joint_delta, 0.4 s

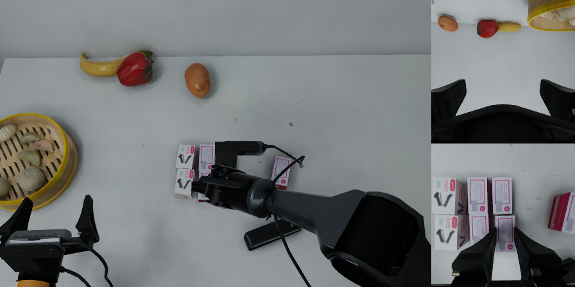R joints 56 119 -72 -27 43 75, 280 9 23, 33 -1 -94, 0 -100 1, 31. L joints 2 -3 0 -3 17 -1, 183 300 196, 98 4 -20, -5 100 -3, 100. Camera 3 2 830, 43 4 -90, 3 -100 -3

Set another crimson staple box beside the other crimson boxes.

R499505495494489506498
